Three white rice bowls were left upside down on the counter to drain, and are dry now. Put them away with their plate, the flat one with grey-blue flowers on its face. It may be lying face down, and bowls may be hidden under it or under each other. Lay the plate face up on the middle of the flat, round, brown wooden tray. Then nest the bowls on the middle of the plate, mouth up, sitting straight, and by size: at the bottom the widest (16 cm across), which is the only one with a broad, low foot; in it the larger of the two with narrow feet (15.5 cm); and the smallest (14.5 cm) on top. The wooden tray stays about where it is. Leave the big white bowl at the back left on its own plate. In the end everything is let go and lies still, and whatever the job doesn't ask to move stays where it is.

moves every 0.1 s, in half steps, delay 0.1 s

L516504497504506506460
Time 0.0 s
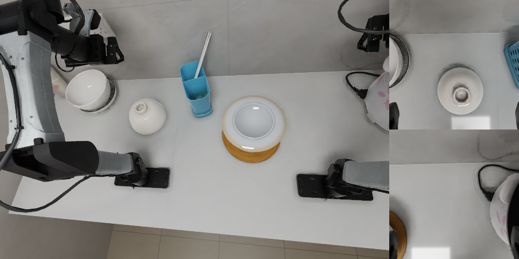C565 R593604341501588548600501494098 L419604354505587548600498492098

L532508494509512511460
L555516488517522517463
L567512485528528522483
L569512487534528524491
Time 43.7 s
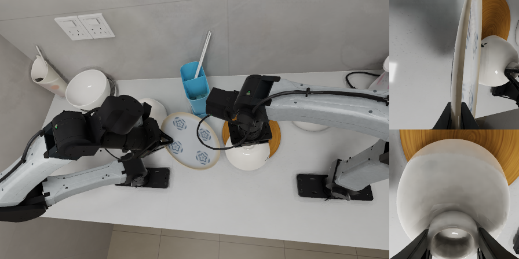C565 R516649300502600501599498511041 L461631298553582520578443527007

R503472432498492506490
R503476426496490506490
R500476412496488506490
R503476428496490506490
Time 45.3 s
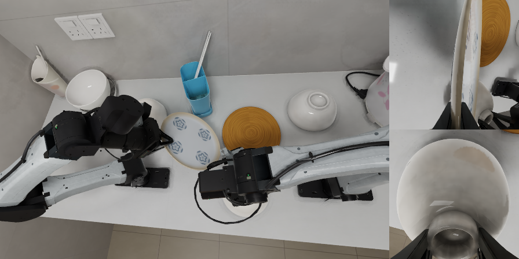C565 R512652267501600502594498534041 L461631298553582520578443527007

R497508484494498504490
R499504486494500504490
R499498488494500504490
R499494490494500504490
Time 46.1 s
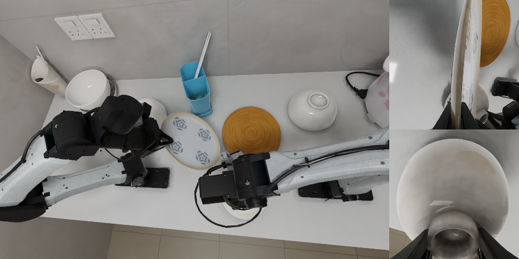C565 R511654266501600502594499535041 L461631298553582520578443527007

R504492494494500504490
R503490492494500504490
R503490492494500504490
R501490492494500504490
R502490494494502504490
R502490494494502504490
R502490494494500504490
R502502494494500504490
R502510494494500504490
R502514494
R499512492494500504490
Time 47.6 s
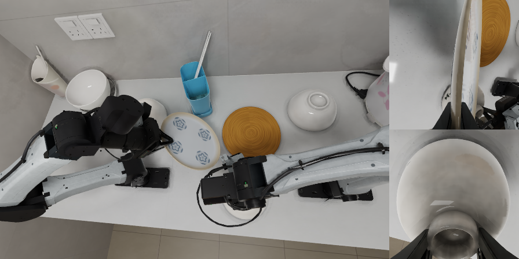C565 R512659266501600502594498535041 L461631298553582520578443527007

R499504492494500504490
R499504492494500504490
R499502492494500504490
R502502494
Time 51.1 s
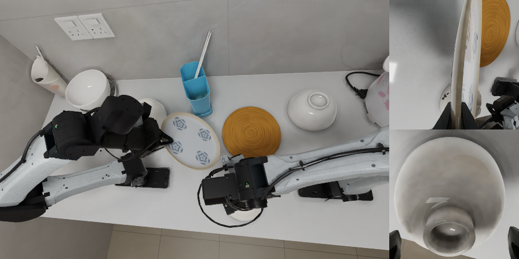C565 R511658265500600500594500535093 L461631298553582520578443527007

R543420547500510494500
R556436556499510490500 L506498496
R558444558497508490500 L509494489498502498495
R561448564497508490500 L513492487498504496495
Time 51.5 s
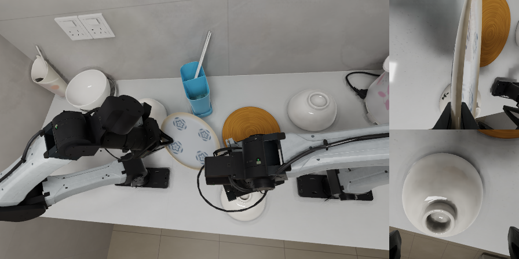C565 R515648273500600500596500528093 L461631298553582520578443527007

R543460541498504494500 L512492493
R545464541498502496500 L534488496503500492495
R547466547498504496500 L556486496505500490495
R554462560498508498500 L576482497507500485494
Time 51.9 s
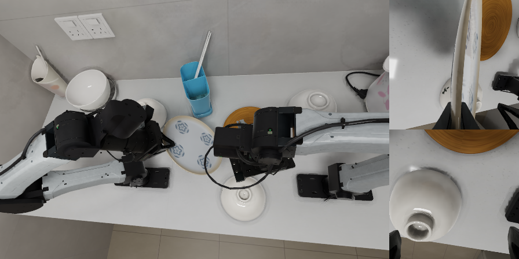C565 R522643282503600499598498521093 L464631295554582517579443525007

R541468543 L561482508507494485495
R541470541498502498500 L566486521511486483495
R545472547500504498500 L572490529513484483495
R555472564500508500500 L587496534515484483494
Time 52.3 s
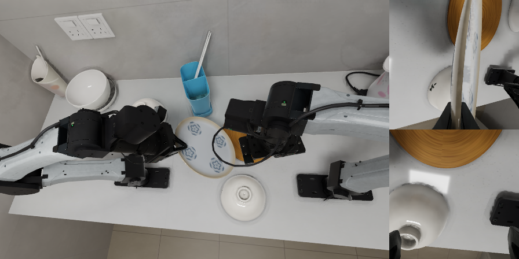C565 R528640290504600497599496514093 L473630294558580517577440523007

R541474545 L568496527511488487495
R541476543502502500500 L568492533511486483495
R545478547502502500500 L571490537513486481495
R556478562502508500500 L583492542515484479495
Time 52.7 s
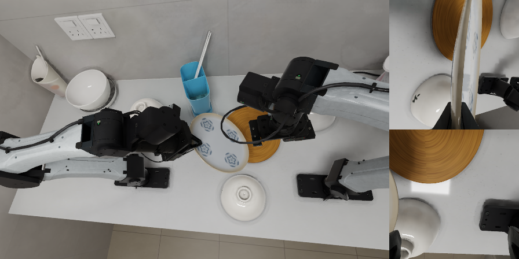C565 R535639299504600496600496506093 L483633297558578521575438524007

R543480545 L567492535513488483494
R543480543504500500500 L565492542513486481495
R547484547504502500500 L567490547512484477494
R560484562504508500500 L578496557514480477495
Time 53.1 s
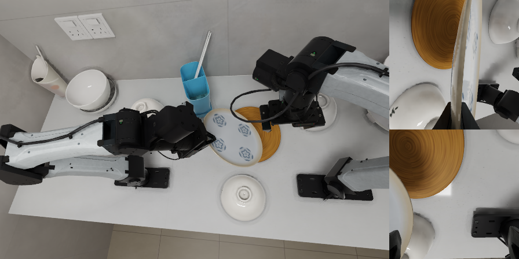C565 R542638308503600496600497499093 L492634300561575525571434525007

R545484545 L560494550513482481494
R543488545504500500500 L558492554513482479495
R548492549502500500500 L560492558512480477495
R560494562502506500500 L571500567512478475494
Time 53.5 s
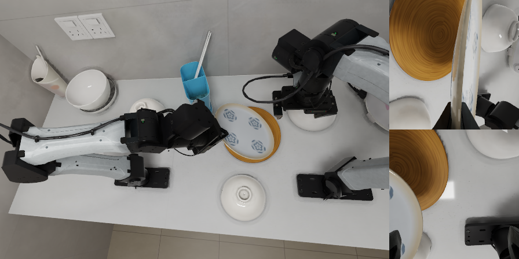C565 R551637315502600497600498492093 L501637305563572530567431527007

R541494547 L556496554513482479495
R539494547504500500500 L548504549511484479495
R546496553506500502500 L543510545512486477494
R561498566506506502500 L548524551510484477494
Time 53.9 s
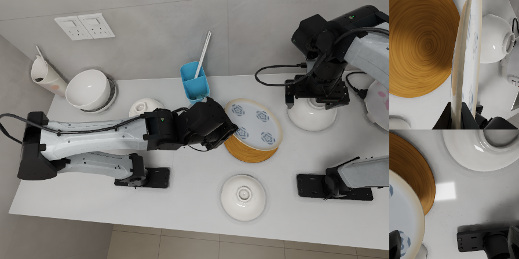C565 R559637322502600496599497485093 L508642310564569534562428530007

R546498551506502502500 L535514544511486481495
R542502551506500502500 L524494532509488485495
R546504551506500502500 L516472523509492483495
R554506558508504501500 L513466519509492485495
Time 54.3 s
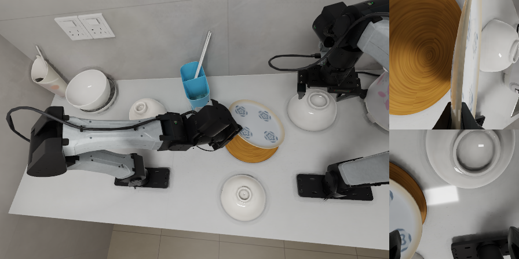C565 R568638329501600497598498479093 L511650313563569536561427532007

R546506551508502501500 L509472517507492487494
R529514540508498501500 L505478514505494492495
R516520533506496502500 L505482512505496492494
R512526527506496502500 L503484512506496494495
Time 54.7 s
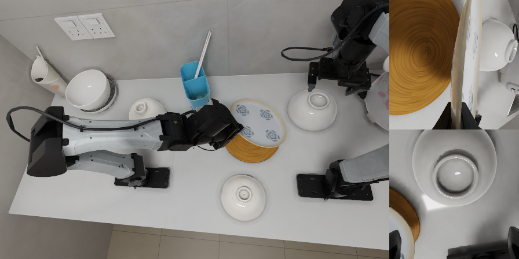C565 R576640335501600499597499475093 L512649313564567536560426532007

R509530519 L503486510504496494495
R509528515 L501486508504496496495
R507522516 L501488508
R507522514500500502500 L500490506504498496495
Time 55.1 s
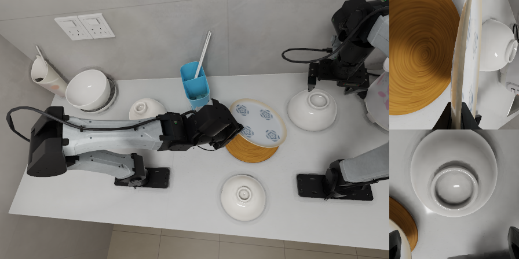C565 R577644337500600500597500476093 L512649313564567536560426532007

R507522514 L500490506
R507522512 L498492504502498498495
R505518510 L498492504
R503514508 L498492506
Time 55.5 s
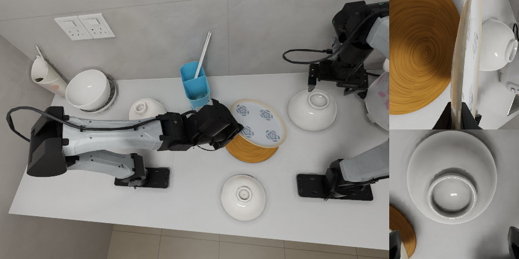C565 R578646338500600500597500475093 L512649313564568536560426532007

R500508506 L498492506
R498508504 L500490506
R498508504 L501490508
R498508502 L501490508
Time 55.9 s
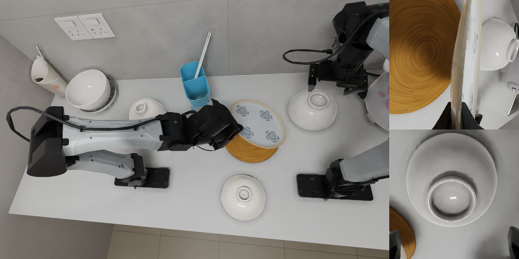C565 R579647339500600501597500475093 L512649313564568535560427532007

R498506502 L501490508
R498506502 L499490508
R498506502 L501490508
R498506502 L501490508
R498506502 L501490508
R500506502 L501490508
R498506502 L501490508
R500504502 L500490506
L500490506
L500490506
R498526502502500500500 L496498506507498489495
R496550502 L494506506511496481494
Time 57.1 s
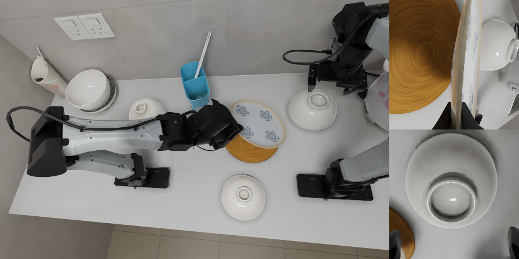C565 R579648339500600501597500475093 L512649313564568535560427532007

R494562502 L492520505516496471494
R495556512506500500500 L496524506520496465495
R497542518508502501500 L506520506521498458495
R497534518508502501500 L516512505523500456495
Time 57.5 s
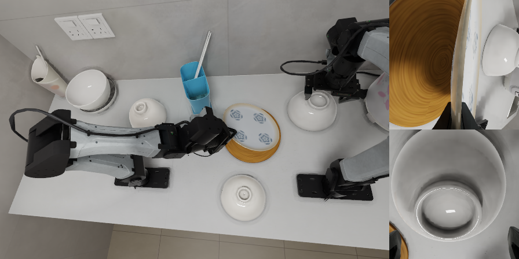C565 R579657337500600499597499475093 L506659313567563539555422531007

R497522516508500501500 L526508502519502461495
R497514512506500500500 L526504500518502467495
R499508510 L524490500514502473495
R499504508 L518494499513502479494
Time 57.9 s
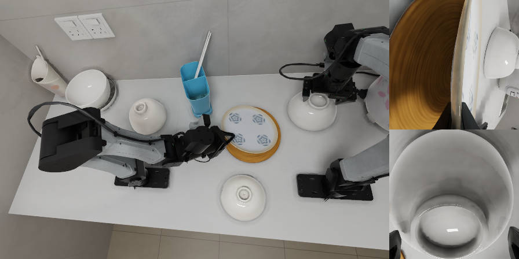C565 R579661338500600501597500475093 L506667313573553543546415526007

R498502504 L512498497509504485494
L510504495509504487494
L506502496507504491494
L506506494506504494495
